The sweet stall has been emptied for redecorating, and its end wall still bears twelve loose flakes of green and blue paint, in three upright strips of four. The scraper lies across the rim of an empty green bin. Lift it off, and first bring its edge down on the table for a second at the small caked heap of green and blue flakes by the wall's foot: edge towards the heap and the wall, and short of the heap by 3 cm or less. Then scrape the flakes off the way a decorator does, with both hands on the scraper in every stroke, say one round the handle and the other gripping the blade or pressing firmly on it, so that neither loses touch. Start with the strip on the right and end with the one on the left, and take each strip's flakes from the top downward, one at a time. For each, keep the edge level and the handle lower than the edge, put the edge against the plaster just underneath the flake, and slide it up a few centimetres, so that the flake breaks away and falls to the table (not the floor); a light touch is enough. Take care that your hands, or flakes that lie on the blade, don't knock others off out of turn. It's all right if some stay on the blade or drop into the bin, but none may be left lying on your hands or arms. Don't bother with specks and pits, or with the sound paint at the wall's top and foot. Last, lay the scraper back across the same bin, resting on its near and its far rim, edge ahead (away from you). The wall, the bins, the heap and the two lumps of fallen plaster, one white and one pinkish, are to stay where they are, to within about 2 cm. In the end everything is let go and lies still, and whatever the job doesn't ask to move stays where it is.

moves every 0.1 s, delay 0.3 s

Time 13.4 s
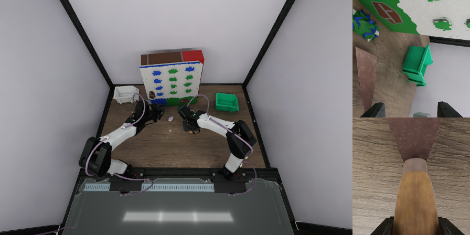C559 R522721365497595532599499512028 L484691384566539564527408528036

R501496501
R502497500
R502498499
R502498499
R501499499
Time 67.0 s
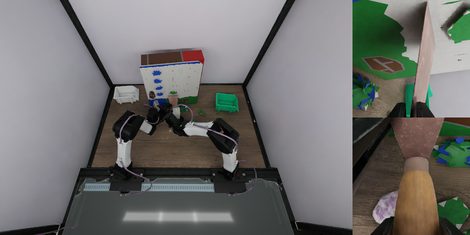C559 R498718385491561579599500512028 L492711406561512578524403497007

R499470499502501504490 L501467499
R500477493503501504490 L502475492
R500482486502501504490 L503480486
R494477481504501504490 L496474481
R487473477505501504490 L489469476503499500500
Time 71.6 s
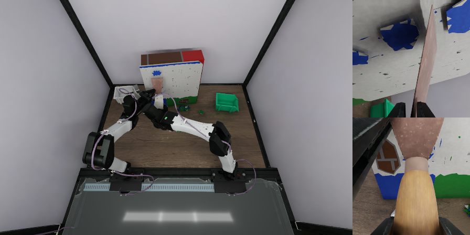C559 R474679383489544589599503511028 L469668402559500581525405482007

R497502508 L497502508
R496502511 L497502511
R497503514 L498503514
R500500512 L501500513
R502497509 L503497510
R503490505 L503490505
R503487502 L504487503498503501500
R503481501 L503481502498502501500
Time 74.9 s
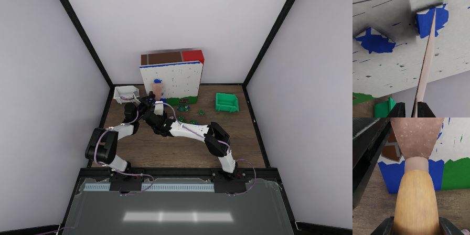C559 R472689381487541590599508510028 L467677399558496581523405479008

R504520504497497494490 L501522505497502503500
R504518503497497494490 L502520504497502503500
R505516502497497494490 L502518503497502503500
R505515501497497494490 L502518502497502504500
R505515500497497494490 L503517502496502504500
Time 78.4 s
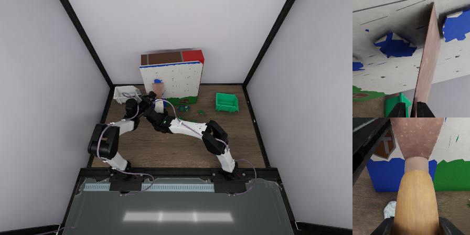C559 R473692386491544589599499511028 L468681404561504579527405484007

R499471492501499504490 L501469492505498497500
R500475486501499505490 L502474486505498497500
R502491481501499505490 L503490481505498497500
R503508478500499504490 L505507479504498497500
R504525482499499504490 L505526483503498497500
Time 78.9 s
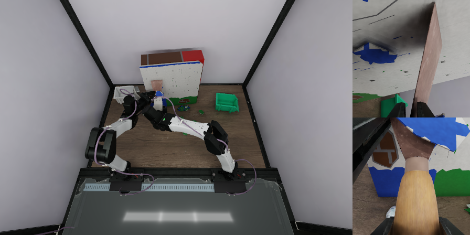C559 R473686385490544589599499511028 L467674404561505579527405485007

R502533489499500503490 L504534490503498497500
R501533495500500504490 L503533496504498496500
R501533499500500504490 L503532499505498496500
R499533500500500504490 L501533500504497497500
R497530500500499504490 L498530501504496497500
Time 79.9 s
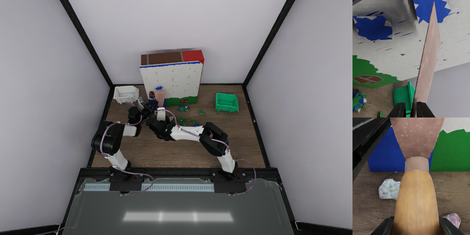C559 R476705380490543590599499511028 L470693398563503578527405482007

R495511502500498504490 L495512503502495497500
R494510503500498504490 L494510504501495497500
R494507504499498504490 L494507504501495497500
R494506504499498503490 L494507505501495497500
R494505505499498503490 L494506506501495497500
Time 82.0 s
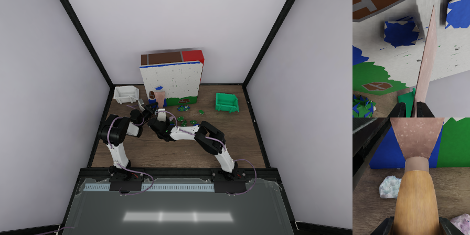C559 R474711383488543590599502512028 L469699401560500580525405481007

R496500508499500500490 L496501508
R496500511 L496501512
R497500513 L498501514
R501498509 L501498510
R502495505 L501496506
R502488503 L501489504
R502481502 L501483503
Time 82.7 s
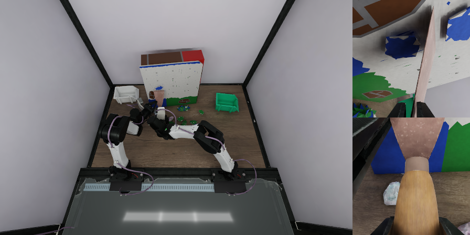C559 R473711386487543589599505512028 L468699404559498581525405480007

R502474501 L501475502
R502468500 L502468501
R502462500 L502462500
R503457500 L502456499504501500500
R503459499 L503458499505502500500
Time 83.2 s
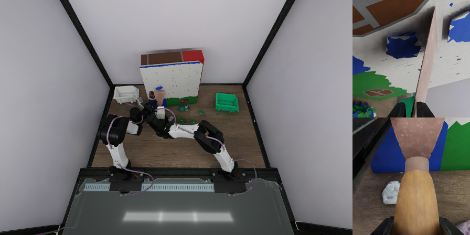C559 R473710386488545589599503511028 L468698404559502581525405484007

R504463499 L504462499505502500500
R505472492 L505472492504502500500
R506479486 L506479486503502500500
R507492480499500499490 L506494480501502500500
R508506474497500498490 L507510476499503500500
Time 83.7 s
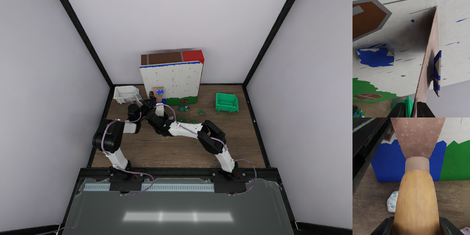C559 R472702386488545589599503512028 L467690404558502581525405484007

R508521476495501497490 L508526478496503500500
R509529481494501497490 L509534483494504500500
R509530487494501496490 L509535489494504499500
R508534489494501496490 L508540491494503500500
R506537490493500496490 L505543492492503500500
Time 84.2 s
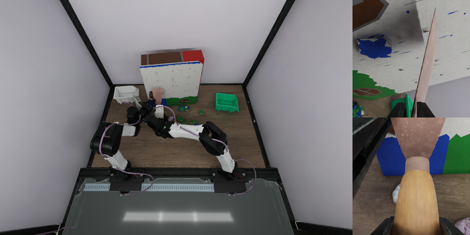C559 R472702381486546588599505513028 L467691400557501582525404484007

R505537491494500497490 L504543493492502501500
R504532492495500497490 L504538493492502501500
R504527494496500497490 L504532495494502501500
R504522496497500497490 L503527497494502501500
R503519497497500497490 L502523498495502501500
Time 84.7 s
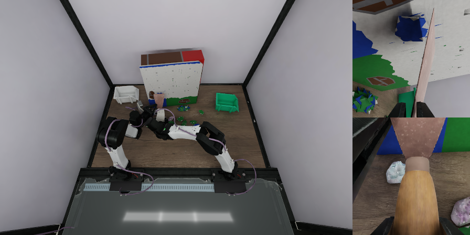C559 R473712379488552584599505512028 L468702399558504581522403489007

R503515497498500498490 L502519498496502502500
R503513499 L502516499496502502500
R503511501499500498490 L502514501497502501500
R503510502 L502513502497502501500
R502509504 L502512504497503501500
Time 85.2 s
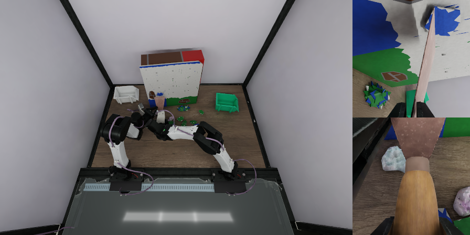C559 R473718379488556582599504511028 L468708399558507581522403493007

R502507505500500498490 L501509505498503501500
R502504505 L501505504499503501500
R502502504 L501504503499503501500
R502501502 L501502502
R502500502 L502502502
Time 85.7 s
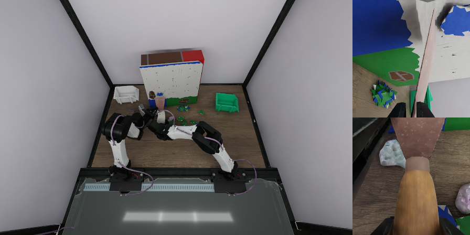C559 R473721380488557581599505511028 L468712400558509581522403495007

R502500502 L502502501
R502500502 L502502501
R503501501 L502502500
R503501500 L502503500
R503502500 L502503499
R503502499 L502504499
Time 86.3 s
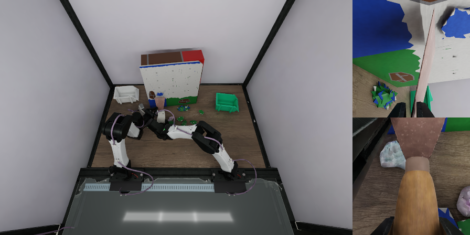C559 R473721380488557581599505511028 L468712400559509580522403495007

R502502499 L501503499
R502501499 L501502499
R502501499 L501502498
R502500499 L501502498
L501501498
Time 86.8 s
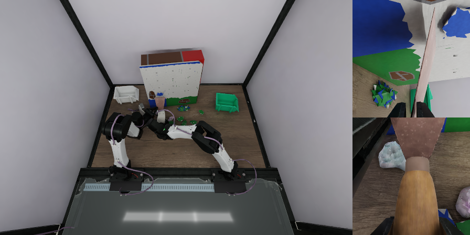C559 R473721381488557581599504511028 L468712401560510580522403495007

L501501499
L501502498
L501501499
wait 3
R500501503499499500490 L500502503500499500500
R500503507 L500504508
R500503510 L499503511
R499502513 L498503514
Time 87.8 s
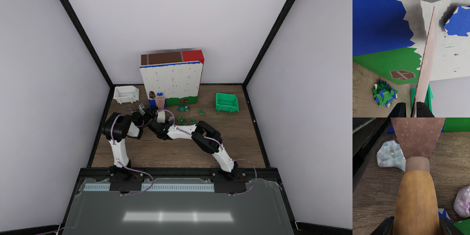C559 R473721381489557581599503511028 L468712401560510579522403495007

R497496511 L497497511500497500500
R495491509499498503490 L495491509501496500500
R494483506499498503490 L494484507501496500500
R494476505499499503490 L494477505501496500500
R493468504500499504490 L494468504502496500500
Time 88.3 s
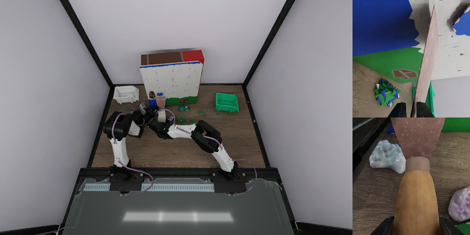C559 R475722382491558581599500511028 L469714402562511578522403496007

R494462503500499505490 L495461503503496500500
R495459502500499505490 L496457502504497499500
R497456501500500505490 L498455501505497498500
R497459501500500505490 L499458501505498498500
R497464501500500505490 L500463502505498498500
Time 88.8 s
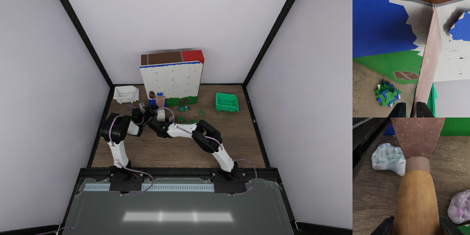C559 R474719382491559580599498512028 L468711402560516578525403500007

R499471496501500506490 L501469496506498498500
R499475490501500506490 L502473490506499497500
R500476483502500506490 L503473483508499498500
R501478478503500506490 L503474477508498498500
R500480481503500506490 L503477480508498498500
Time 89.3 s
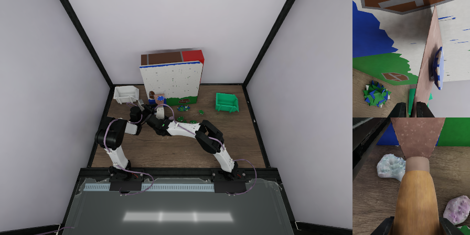C559 R474712382491559580599498513028 L468704402560516579525403500007

R499478491506500507490 L502473489511498498500
R497477499508500507490 L500470497514498499500
R496476503509499508490 L499468500515498499500
R495474504510499507490 L498466501515498498500
R495475501508499507490 L498468498514497498500
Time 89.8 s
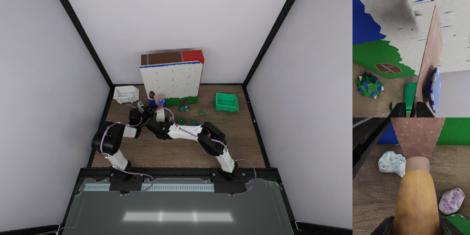C559 R475710377491556583599497512028 L469701396560514579525403497007

R496475498507498506490 L498470495513497498500
R496477496505498506490 L498472494511497498500
R496479495504498506490 L498475494510497497500
R496480496503498506490 L498477495509497497500
R496482497502498506490 L498480496508497497500
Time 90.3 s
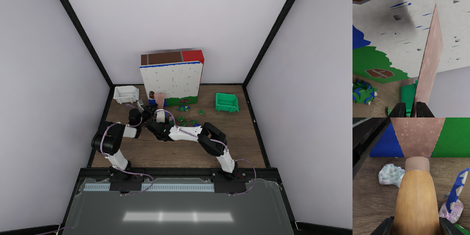C559 R475708377491549587599498511028 L469697396561508579527404489007

R496483497501498506490 L498481497507497497500
R496483497501498506490 L498482497506497497500
R495484497500498506490 L498482497506497497500
R495486498500498505490 L497485498505497498500
R494492499500498504490 L497491499503497498500
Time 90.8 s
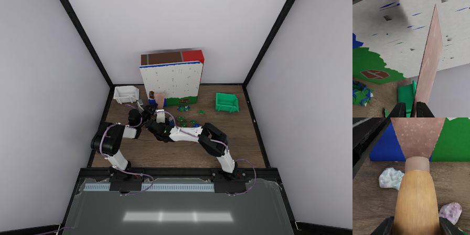C559 R475706377491546588599498511028 L470695396561506579527405486007

R495498499499499503490 L497498501
R496502500 L498503501
R497503500 L499504501
R497503500 L499504501
R498503500 L499504501
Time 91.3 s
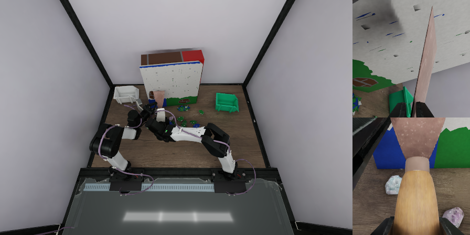C559 R475702376488545589599502512028 L469690395559499581525405480006

R498503500 L500504501
R498503500 L499503501
R498502500 L500503501
R498502500 L500503501
R498502500 L500503501
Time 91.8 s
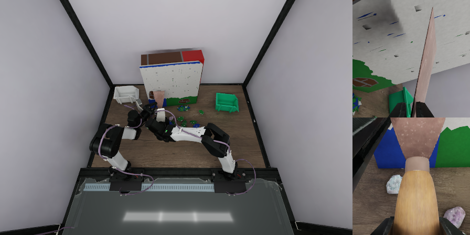C559 R474702376488545589599503512028 L469690395559499581525405481006

R498502500 L500503501
R499502500 L500503501
R499502500 L500503501
R499502500 L500503501
R499502500 L500503501499500501520
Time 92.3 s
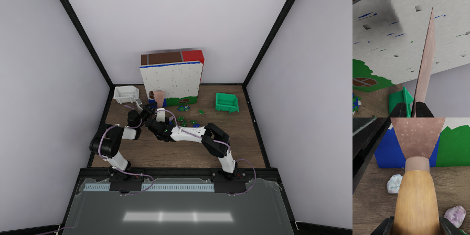C559 R474702376488545588599503512028 L469690395559499581525405481006

R499502500 L500502501500500501520
R501501502 L494505493500501501515
R511498509504505498490 L487506487
R525499512504507498490 L478509476
R538498513504507498490 L471511467
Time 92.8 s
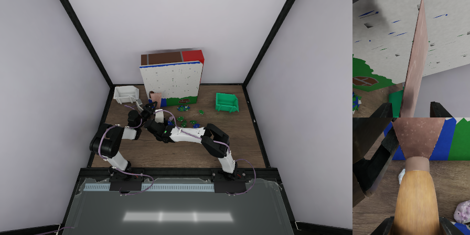C559 R471703374482548586598505518028 L469691395559500581524405482026

R542496514505509499490 L473507471
R553491513505509499490 L472498479503499500505
R560480515505510502490 L474489486504499500505
R566471515506511504490 L470491487
R551462515508511507490 L474501490
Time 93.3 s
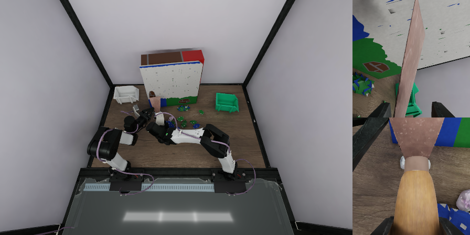C559 R473711371480552583597501523028 L464695386560502580524404484028

R548461514507511507490 L475509490495498502500
R551466512505511505490 L474516489492499502500
R560473509502512503490 L470518488491498502500
R566474508501513501490 L468516487491498502507
R569475509500514501490 L470516486491499501507
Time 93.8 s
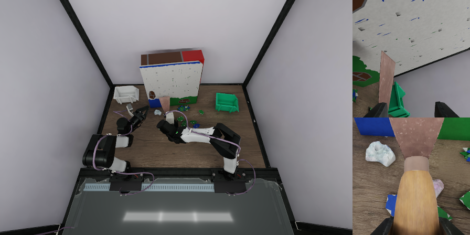C559 R487711373482555581598501521028 L457686383561492579522406473032

R568479507499513500490 L471517487490499501500
R568483505498513499490 L471518487489499500500
R569485504497513498490 L471518486489499500500
R567487503498512497490 L472519486489499499500
R569487502497512497490 L475520488489499499505
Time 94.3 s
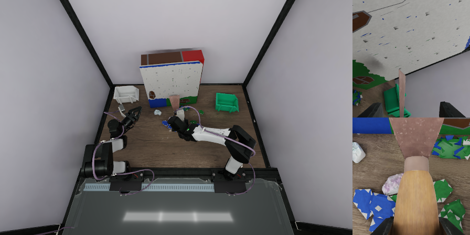C559 R504707373485561578599504517028 L447682379560492579524407472039

R569488502497511496490 L480522490488499498505
R566489502497511496490 L483522491488499498500
R567490501497511496490 L487522494489498497500
R567492500496510495490 L489521496490498497500
R565493500496510495490 L491522499490498497500
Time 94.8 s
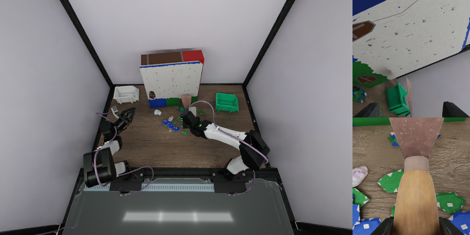C559 R521704374489568572599505510028 L439680375561493579525407472043

R565493503496509495490 L490522499491497497500
R563494505496509494490 L490522500491496498500
R561495506496508494490 L489522501491495498500
R559494511497508495490 L491520501492496498500
R556489516498507496490 L494516501494497499500
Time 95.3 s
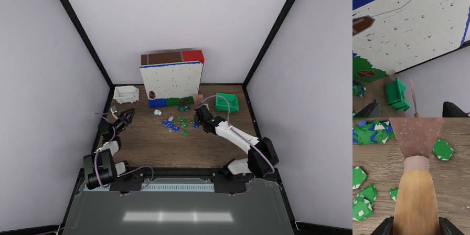C559 R539703375494575566600505504028 L439680374563494578524407473043

R552486520500507496490 L497510501496498500500
R549485527501507496490 L499504501
R546490531500507495490
R546493531498507495490 L499497500
R546493533499507495490 L499495500
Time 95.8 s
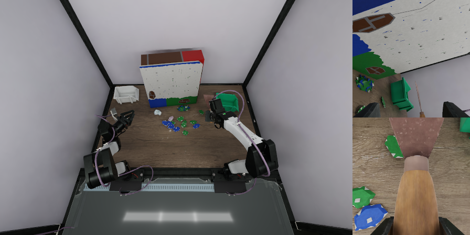C559 R557704380498581559600504498028 L437685374560499580523404482043

R546492534499507495490 L500495500
R545491534500507495490 L500496500
R545492535499507495490 L500497500
R546493534499508495490
R546493533499508495490
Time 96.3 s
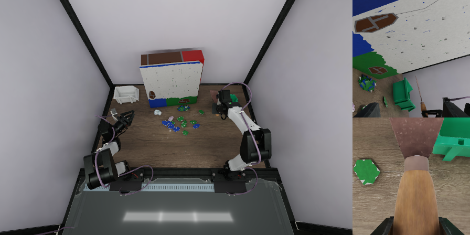C559 R569705393499584554600504495028 L437686374560500580524405482043

R546493531499508495490
R543493527499508495490
R540492522499507495490
R536492517499507495490
R533492512499507495490
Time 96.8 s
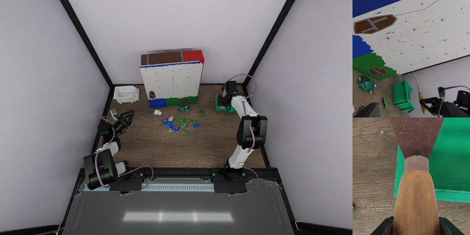C559 R580707408500586551600505492028 L437685374560499580524405482043

R531491509499507495490
R529491506499507495490
R529491504499508494490
R528491503500508494490
R528492503500508494490
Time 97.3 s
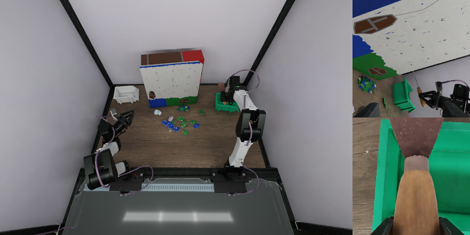C559 R586707415500587549600505491028 L437685374560499580524405482043

R529492504500508494490
R529491504500508494490
R528491502501508495490
R525490498501507495490
R523490497501507495490
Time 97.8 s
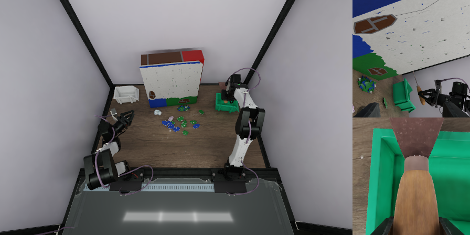C559 R588708418500588547599505491028 L437685374560499580524405482043

R523490497501507494490
R523489497501507494490
R521490498501507494490
R517490499502506495490
R510492499502504496490
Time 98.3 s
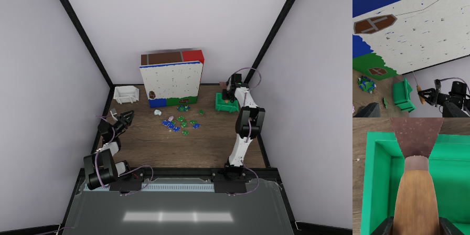C559 R589708419500588547599505490028 L437685374560499580524405482043

R504493499502502498490
R501493500
R499493500
R499493500
R499494500
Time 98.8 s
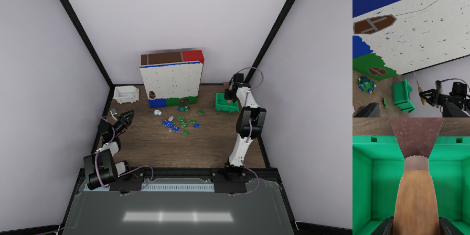C559 R594707418506588546599500486028 L437685374560499580524405481043

R498494500
R498496500
hold
R499502500
R499505499
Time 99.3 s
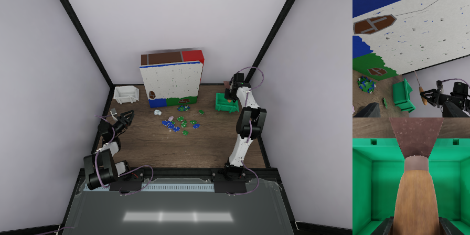C559 R594705418507588547599500485028 L437685374560499580524405481043

R499505499
R499505499
R499504499
R499504499
R500504499
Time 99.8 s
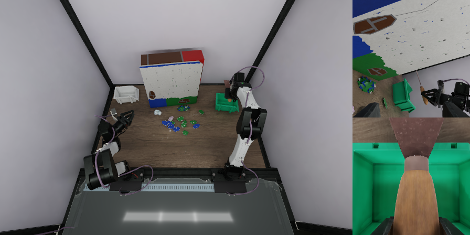C559 R594704419507587549599500485028 L437685374560499580524405481043

R500503499
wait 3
R499510498
R498518496
R498524493
R499520494
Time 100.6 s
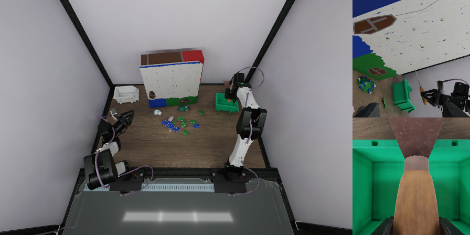C559 R594705418507587548599500485028 L437685374560499580524405481043

R500509499503500500490
R500502503505500499490
R500498505505500499490
R500498504504500499490
R501499503503500500490
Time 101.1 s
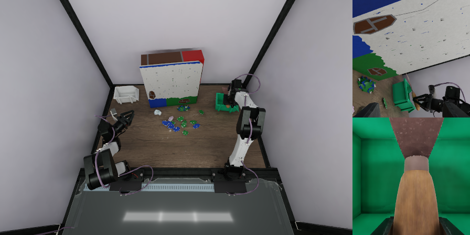C559 R594717414507590544599500485028 L437685374560499580524405481043

R500498502
R500500501
R500503501
R500503500
R500503499
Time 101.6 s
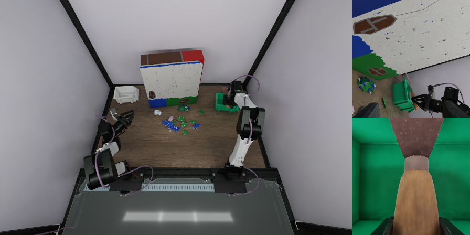C559 R594718415507588546599500485028 L437685374560499580524405481043

R499503498
R500503498
R499503497
R500503497
R499503497
